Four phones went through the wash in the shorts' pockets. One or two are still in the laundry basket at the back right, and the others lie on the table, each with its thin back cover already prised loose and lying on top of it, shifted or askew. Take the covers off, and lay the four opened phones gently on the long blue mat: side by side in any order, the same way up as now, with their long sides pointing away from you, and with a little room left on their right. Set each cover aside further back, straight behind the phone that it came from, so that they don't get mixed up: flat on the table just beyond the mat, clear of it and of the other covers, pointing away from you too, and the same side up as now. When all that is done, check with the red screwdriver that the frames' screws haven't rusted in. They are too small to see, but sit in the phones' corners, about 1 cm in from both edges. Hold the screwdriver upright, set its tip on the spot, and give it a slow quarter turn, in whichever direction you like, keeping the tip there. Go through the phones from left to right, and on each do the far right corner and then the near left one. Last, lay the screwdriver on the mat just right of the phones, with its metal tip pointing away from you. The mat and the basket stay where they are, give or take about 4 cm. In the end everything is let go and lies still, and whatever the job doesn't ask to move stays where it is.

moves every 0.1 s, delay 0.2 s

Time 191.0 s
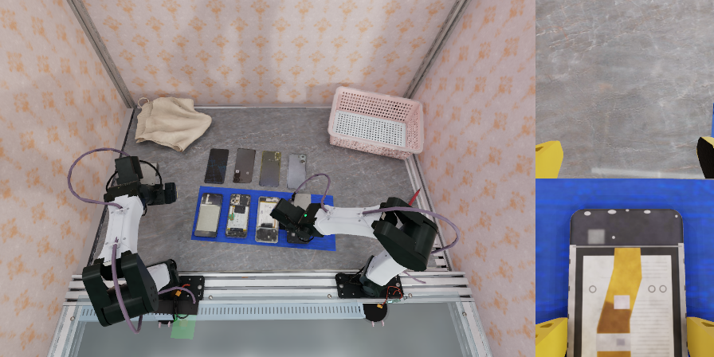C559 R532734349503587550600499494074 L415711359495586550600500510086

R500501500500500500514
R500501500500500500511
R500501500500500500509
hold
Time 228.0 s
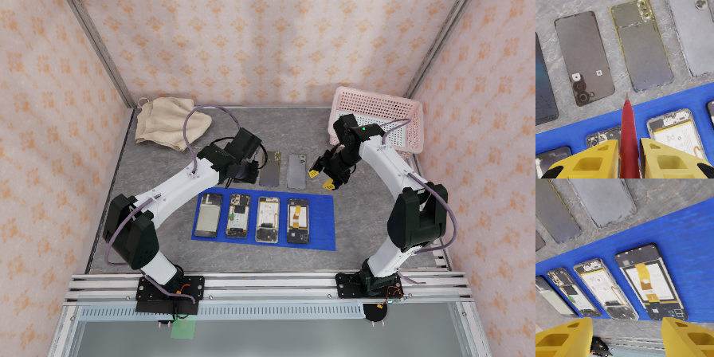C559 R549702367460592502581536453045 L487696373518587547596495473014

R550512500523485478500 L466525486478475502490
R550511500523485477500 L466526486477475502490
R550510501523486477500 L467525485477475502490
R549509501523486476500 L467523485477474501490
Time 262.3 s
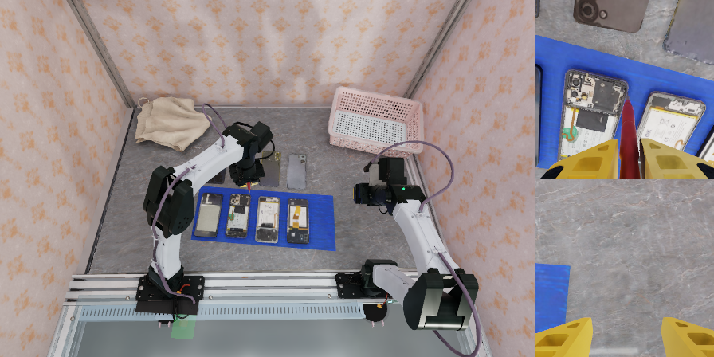C559 R585708361499587549600501500045 L489711369502600506598496521014

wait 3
L497492500502500498490
L494485499504500497490
L494489499503500498490
L493492498
L493496497501500500490
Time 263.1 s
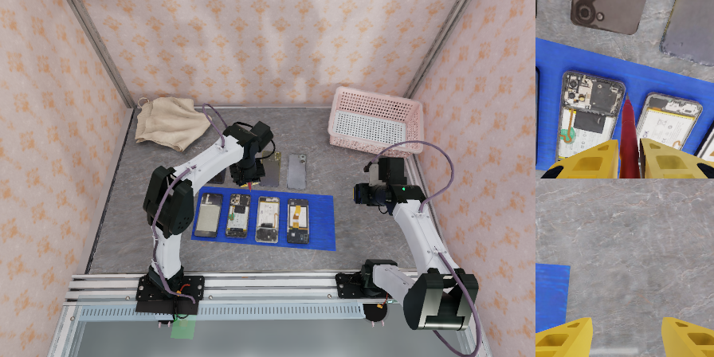C559 R585708361499587549600501500045 L489711369503600507598495521014

L492499497
L492500496499500501490
L492500496
L492499496
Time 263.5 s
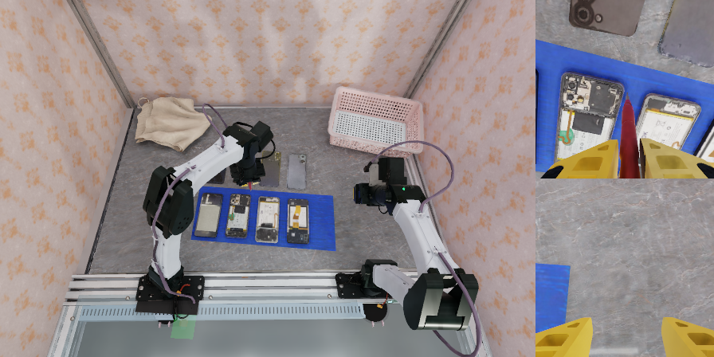C559 R585708361499587549600501500045 L489711370503600507598495521014

L492499496
L492499496
L493500496
L495498497
L497495499
L497495499
L497494499
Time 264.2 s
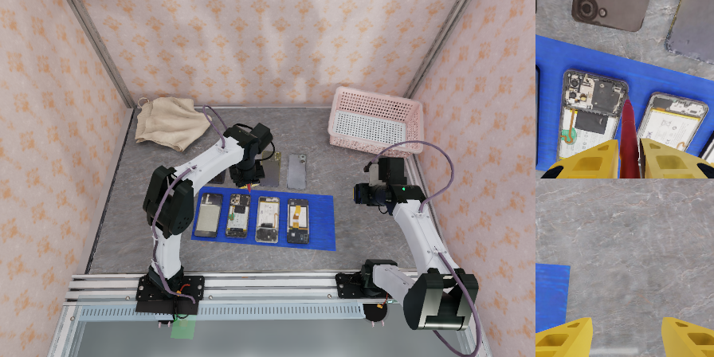C559 R585708361499587549600501500045 L489712369502600505598497521014

L497495499
L497495499
L497495499
L497495499
L497495499
L497494499
L498495500
L498496500
L498499500
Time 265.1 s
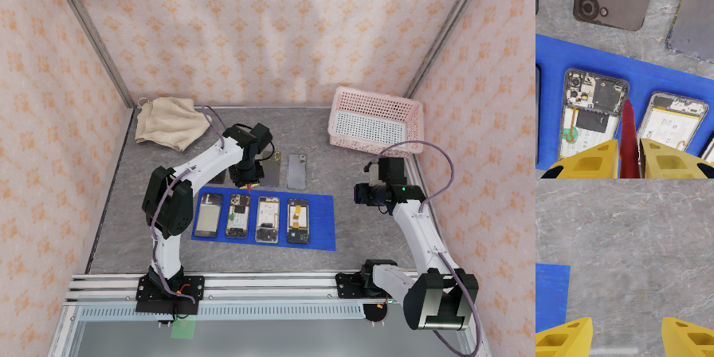C559 R585708361499587549600501500045 L488711368503600506598496521014

hold
hold
hold
hold
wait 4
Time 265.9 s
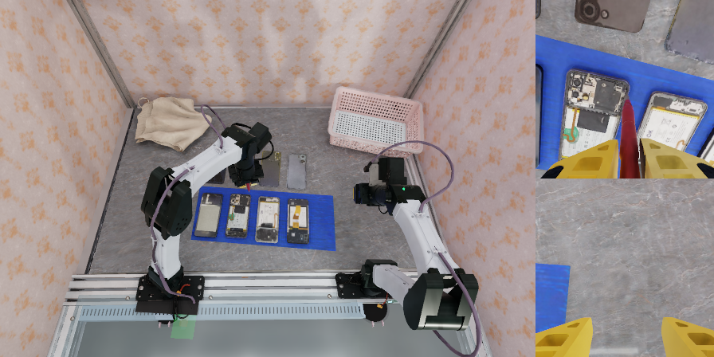C559 R585708361499587549600501500045 L488711368503600506598496521014

L500502499
L500505499498500501490
L500506499
L500508500498500501490
L500511500497500502490
L500513500497500502490
L500515500496500503490
L500517500496500503490
L500519500495500504490
L500522499494500504490
L500524499494500504490
L500525499494500504490
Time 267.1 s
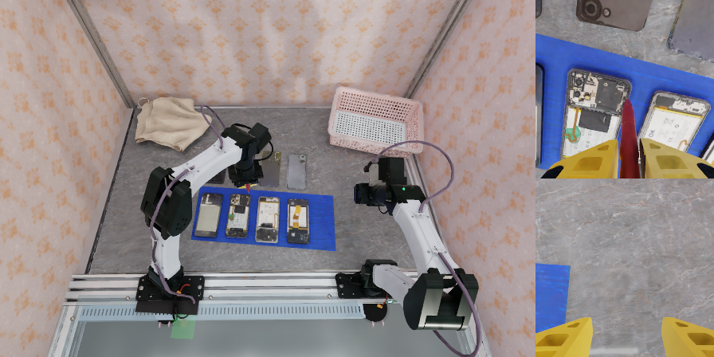C559 R585708361499587549600501500045 L488712368502600505598497521014

L500524499494500504490
L500525499494500505490
L500526499494500505490
L500525499494500505490
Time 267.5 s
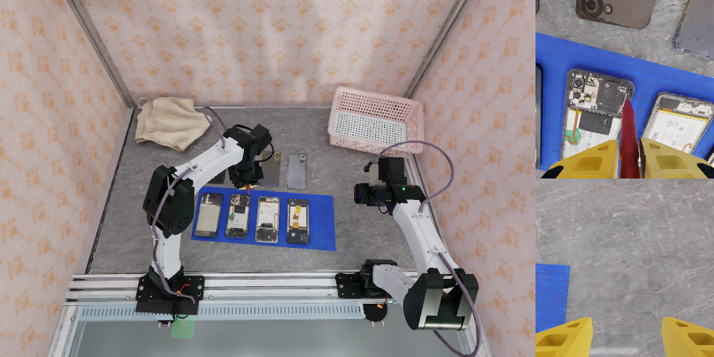C559 R585708361499587549600501500045 L487714368501600503598499521014

L500524499494500504490
L500525498494500504490
L500500500500500500490
hold
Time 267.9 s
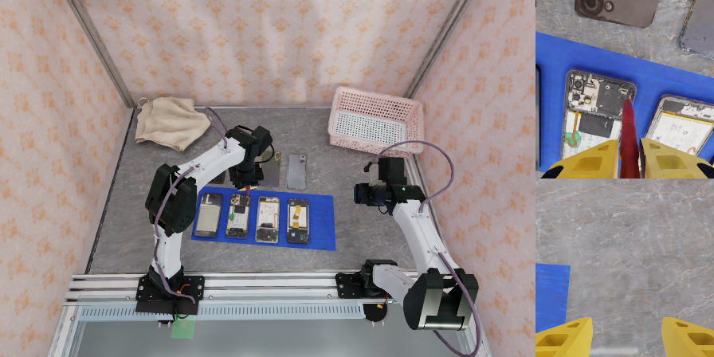C559 R585708361499587549600501500045 L487716368500600502598500521014

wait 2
L500502500500507500490
L500503500499514501490
L501503499499520501490
L501504499499523501490
L501504499499524501490
L501504499499525501490
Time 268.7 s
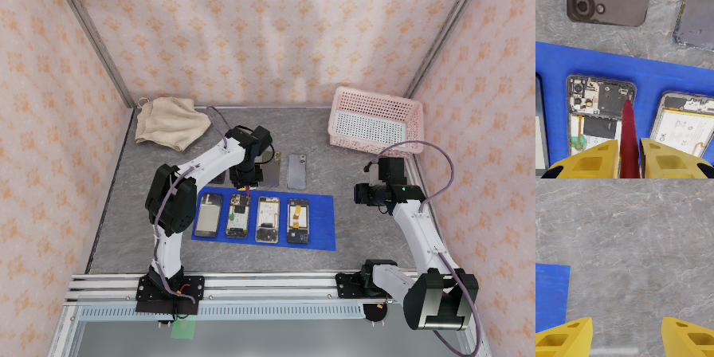C559 R585708361499587549600501500045 L487716368500600502600500506014

L501504499499526501490
L501504499499526501490
L501504499499526501490
L501504499499526501490
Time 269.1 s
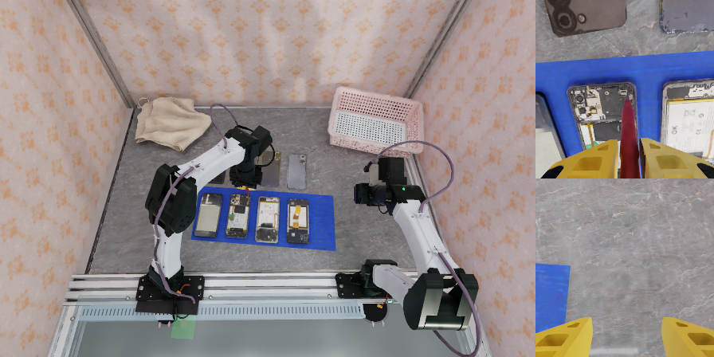C559 R585708361499587549600501500045 L487716368500600502598500482014

L501504499499526501490
L501504499499526501490
L501504499499526501490
L502504499499526501490
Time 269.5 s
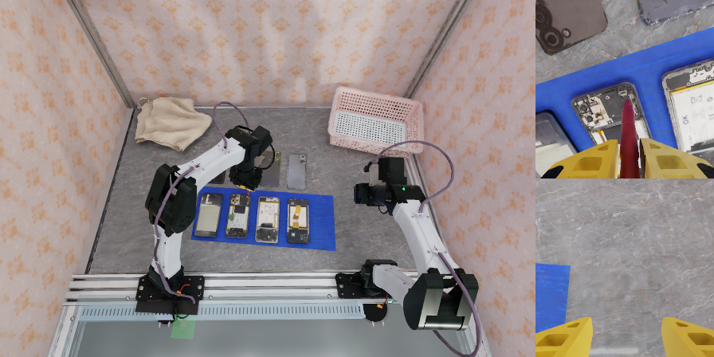C559 R585708361499587549600501500045 L487716368501600502591500459014

L502504499499526501490
L501504499499526501490
L501504499499526501490
L501504499499526501490
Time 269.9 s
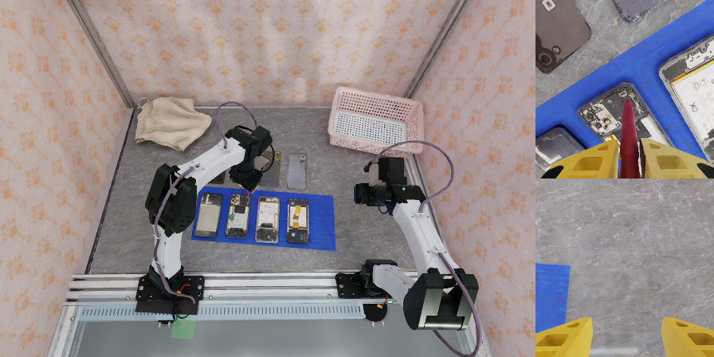C559 R585708361499587549600501500045 L487716369501600502579500438014

L501504499499526501490
L501504499499526501490
L501504499499526501490
L501504499499526501490
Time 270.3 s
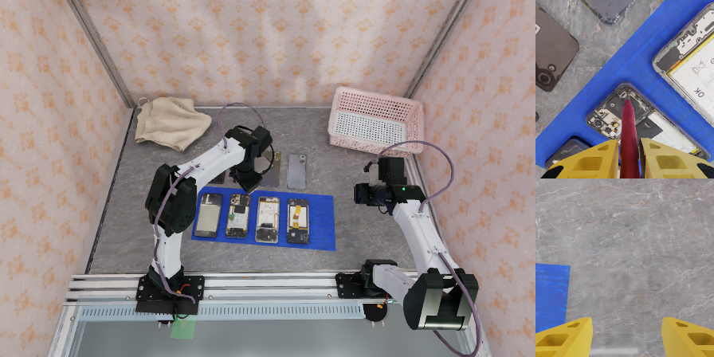C559 R585708361499587549600501500045 L488716369502600502561500421014

L502504499499526501490
L502504499499526501490
L502504499499526501490
L502504499499526501490
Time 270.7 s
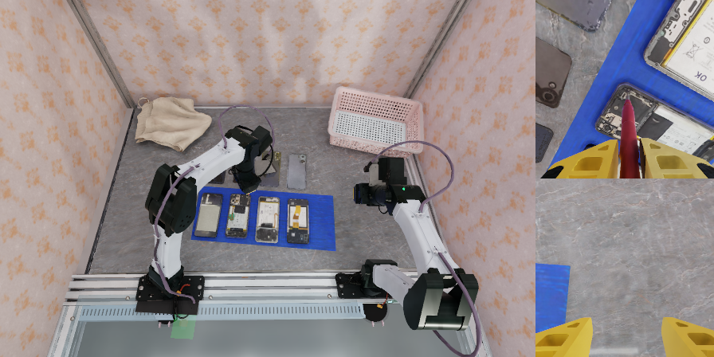C559 R585708361499587549600501500045 L488716369502600501541500409014

L502504499499526501490
L502504499499526501490
L502504499499520501490
L502504499499513501490
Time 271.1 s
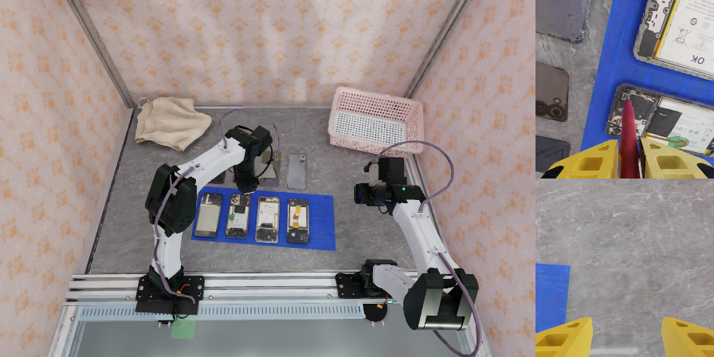C559 R585708361499587549600501500045 L488716369502600501517500402014

L502494499502507499490
L502483500505503497490
L498470487508503495490
L494459475510504493490
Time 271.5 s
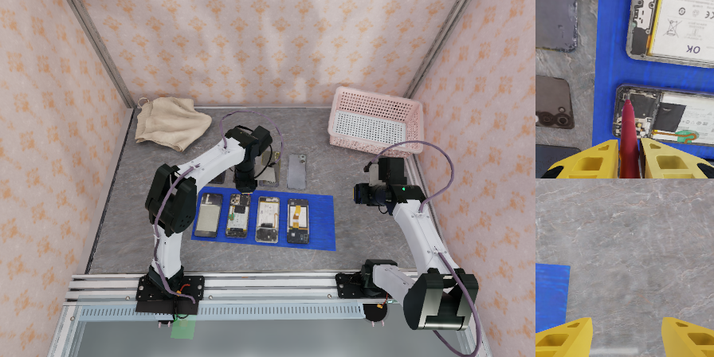C559 R585708361499587549600501500045 L488715369503600501508501400014

L490469465508504494490
L491483462505505496490
L492500461501506499490
L491508463501505500490
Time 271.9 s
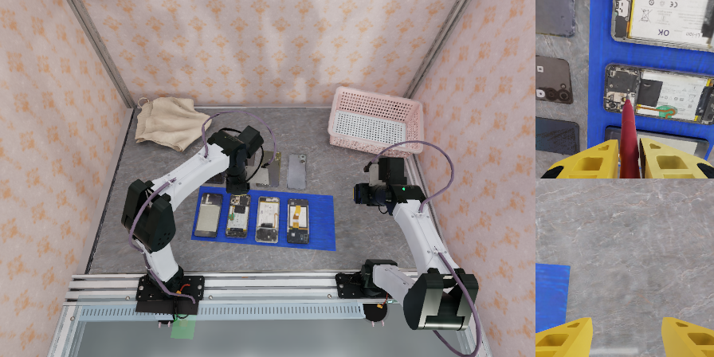C559 R585708361499587549600501500045 L483703358509599509505509401014

L490507464502505499490
L490503468504505497490
L496499480504503496490
L499504487503502498490
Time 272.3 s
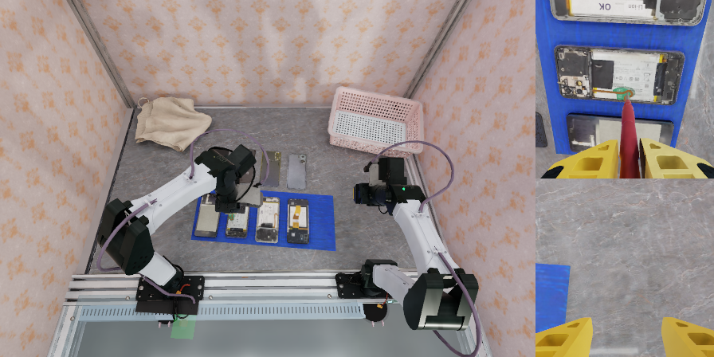C559 R585708361499587549600501500045 L477705344508599507500507400014

L501509490501502499490
L500513488500502500490
L500510490501502500490
L503506493
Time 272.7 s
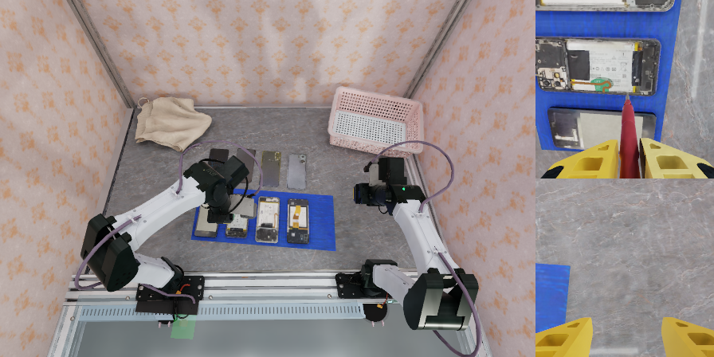C559 R585708361499587549600501500045 L473707338508599507498507400014

L504505496502501499490
L504505497
L504505497501501499490
L505506499500500500490
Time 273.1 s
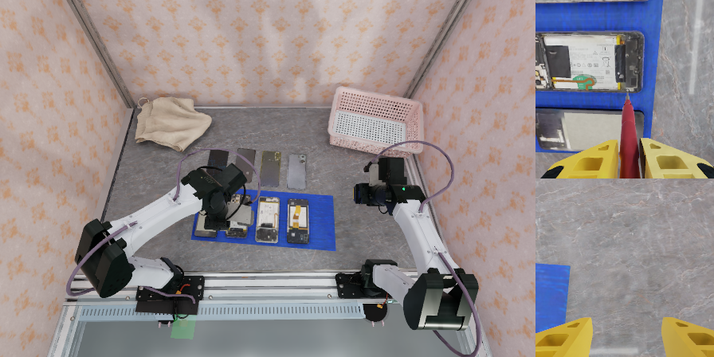C559 R585708361499587549600501500045 L472709335508599506496506400014

L506508501499500501490
L506507502
L506507502
L506507502
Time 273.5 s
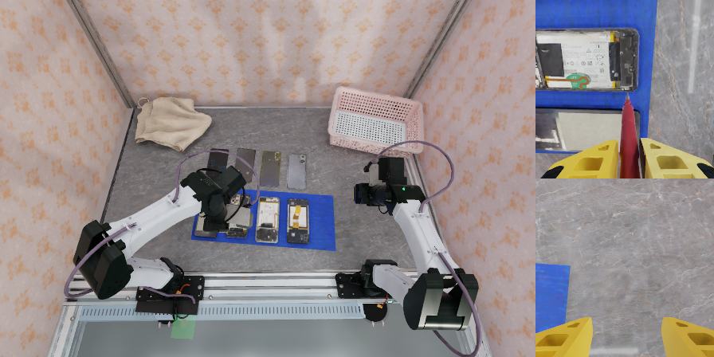C559 R585708361499587549600501500045 L471710334508600505495506400014

L507507502
L507506502
L506506502
L504505502
L504505502
L504504502
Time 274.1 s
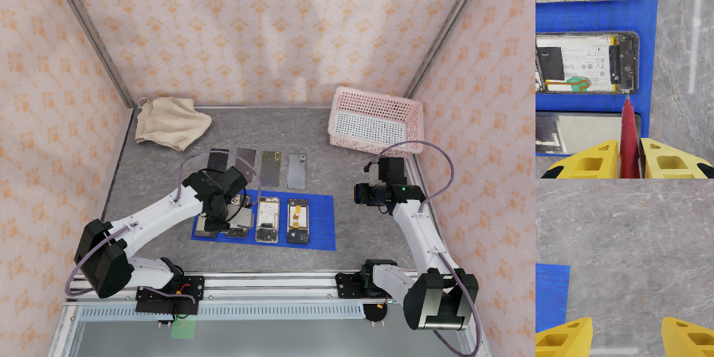C559 R585708361499587549600501500045 L472710334508600506494506400014

L504504502
L504504502
L504504502
L504504502
L504503502
L503501501
L502500501
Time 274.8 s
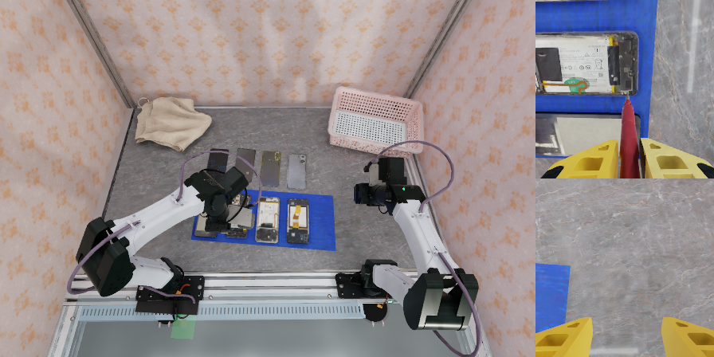C559 R585708361499587549600501500045 L473711334507600505495505400014

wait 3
L500503500499500501490
L500506500498500502490
L500507500498500503490
L499508500497500503490
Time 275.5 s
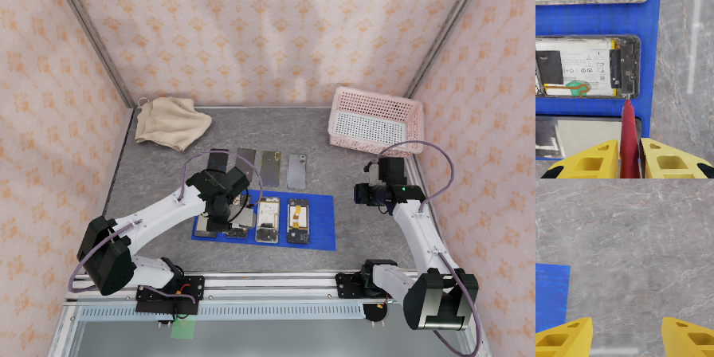C559 R585708361499587549600501500045 L473712335507600504495505400014

L499508500497500503490
L499507500497500503490
L499507500497500503490
L498507500497500503490
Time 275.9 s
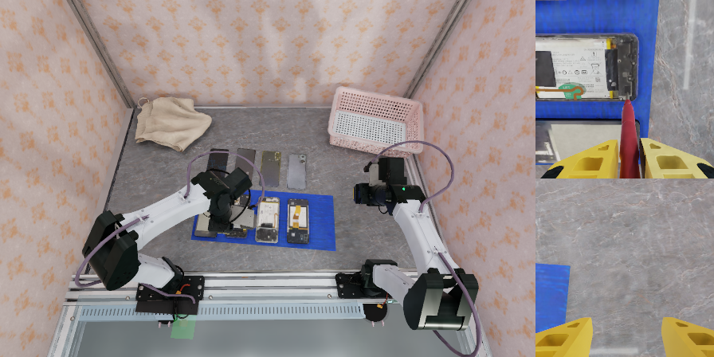C559 R585708361499587549600501500045 L473715335504600501495501400014

L498507500497500503490
L500500500500500500490
hold
hold
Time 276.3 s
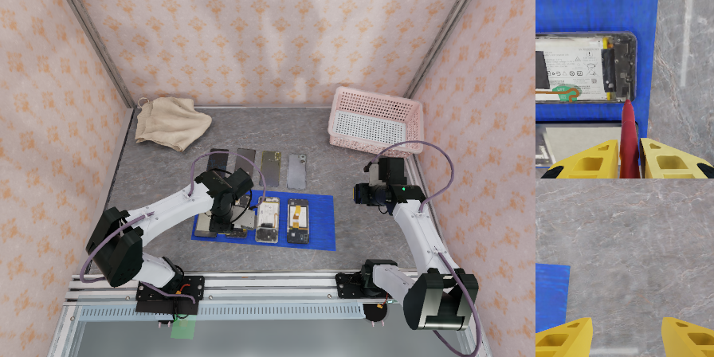C559 R585708361499587549600501500045 L473716335502600500495500400014

hold
L500501500500493500490
L499501500499486500490
L499502500499480501490
L499503500499476501490
L499502500499475501490
L499503500499474501490
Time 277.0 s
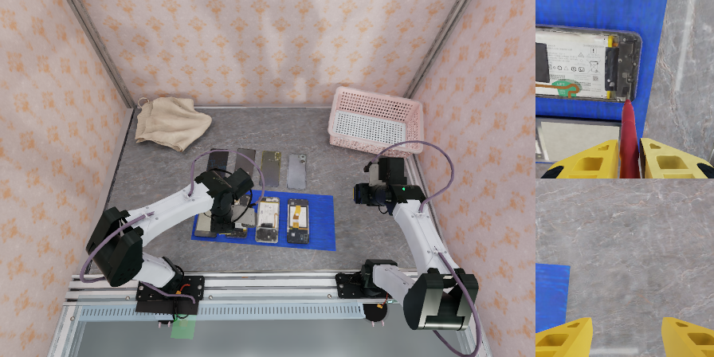C559 R585708361499587549600501500045 L473716335502600500509500400014

L498503500499474501490
L498503500499474501490
L498503500499474501490
L498503500499473501490
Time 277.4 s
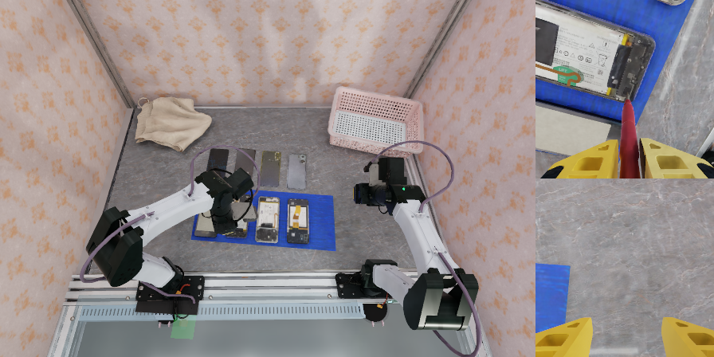C559 R585708361499587549600501500045 L473716335502600501533500406014

L498502500499473501490
L498503500499473501490
L498503500499473501490
L498502500499474501490
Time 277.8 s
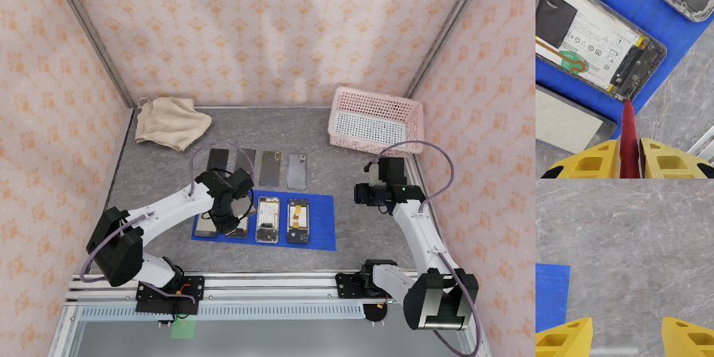C559 R585708361499587549600501500045 L473716335502600501552500415014

L497503500499474501490
L497503500499474501490
L497503500498473501490
L497503500498473501490
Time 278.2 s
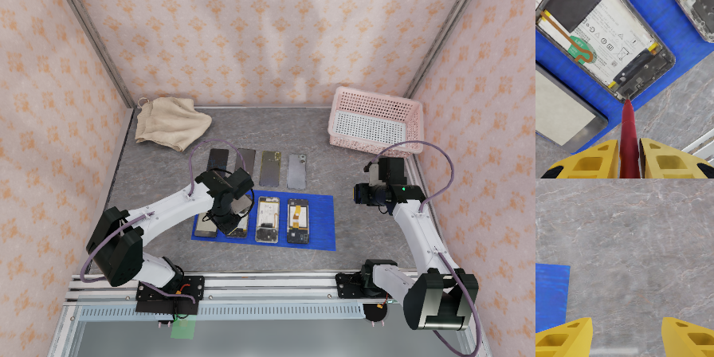C559 R585708361499587549600501500045 L473716335502600502573500432014

L497502499498473501490
L498503499498473501490
L497503499498473501490
L497502499499473501490
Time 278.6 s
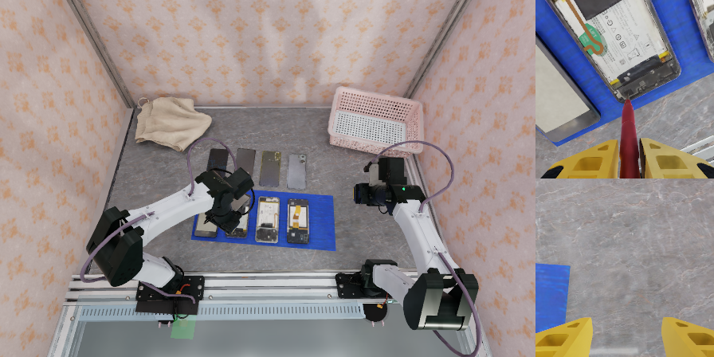C559 R585708361499587549600501500045 L473716334501600502587500451014

L497503499498473501490
L497502499498473501490
L497503499498473501490
L497503499498473501490
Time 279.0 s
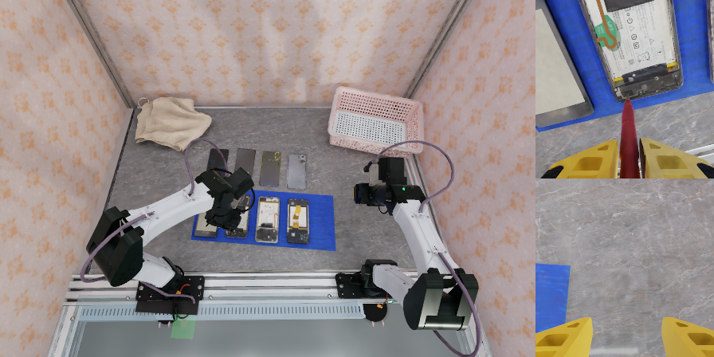C559 R585708361499587549600501500045 L473716334501600502597500474014

L497503499498473501490
L497503499498473501490
L497503499498481501490
L497502498498487501490
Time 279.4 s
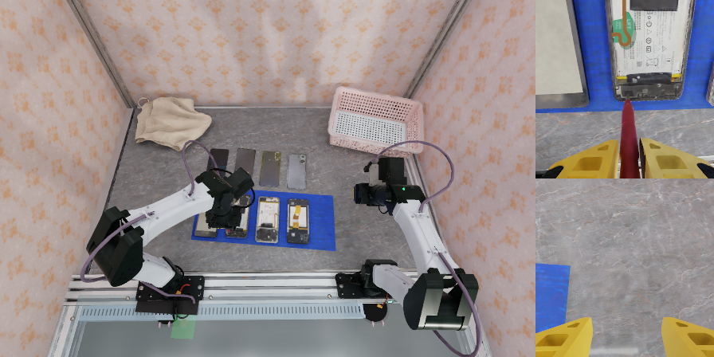C559 R585708361499587549600501500045 L473716334500600502600500498014

L498493500502493498490
L499484501505496495490
L510473512507498493490
L522463522508499491490
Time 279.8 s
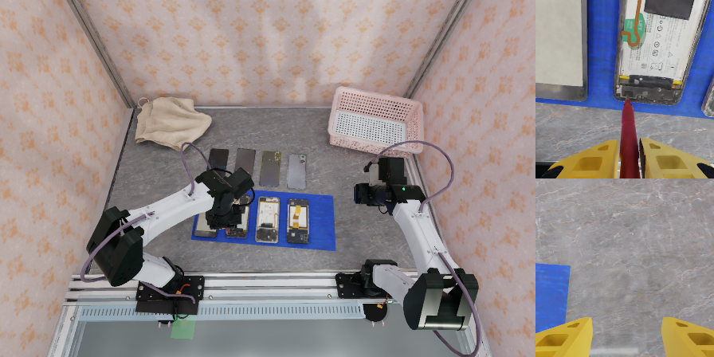C559 R585708361499587549600501500045 L473715334501600503600499508014

L532467530505500494490
L534479531501501499490
L530495525496501504490
L528500521494502506490
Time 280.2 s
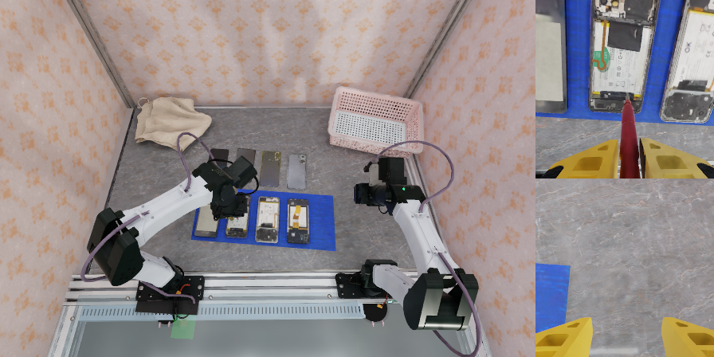C559 R585708361499587549600501500045 L482706344510599512599490507014

L529496521496502504490
L530494521497502503490
L530495520498502502490
L530496519498502502490
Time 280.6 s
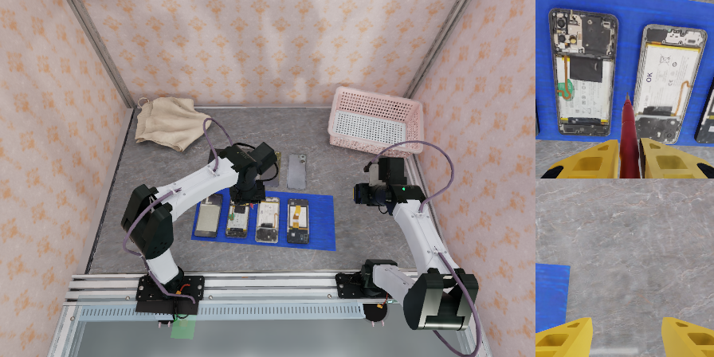C559 R585708361499587549600501500045 L494707353507599509600493506014

L530497519498502502490
L518497511498502503490
L515500508498502503490
L512501506497502503490
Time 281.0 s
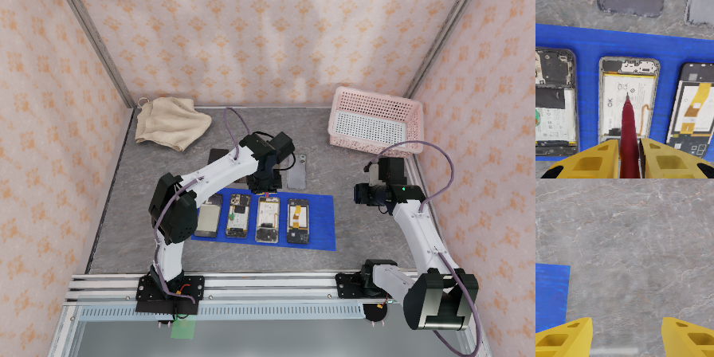C559 R585708361499587549600501500045 L506707362508599510600491504014

L515501509498502502490
L513503508498502502490
L509503504498502503490
L507501502498502503490
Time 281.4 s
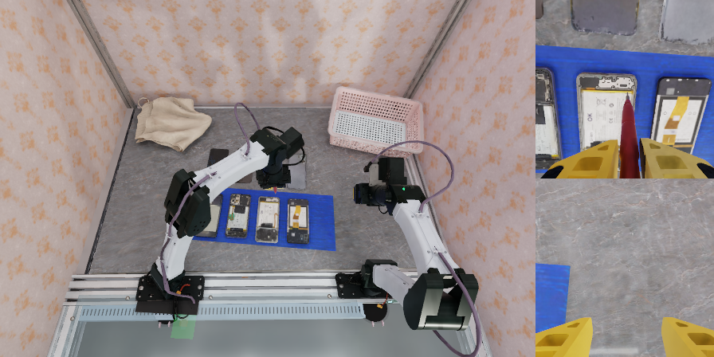C559 R585708361499587549600501500045 L511708366508599510600491503014

L505500501498501503490
L500503498497501503490
L496506496496501504490
L495509495496501505490
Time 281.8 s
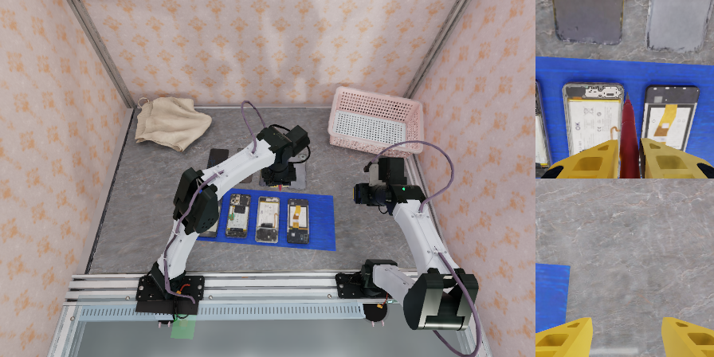C559 R585708361499587549600501500045 L514708367509599510600491502014

L495511495495501506490
L495510495496501505490
L495506495496501504490
L496501496497501503490
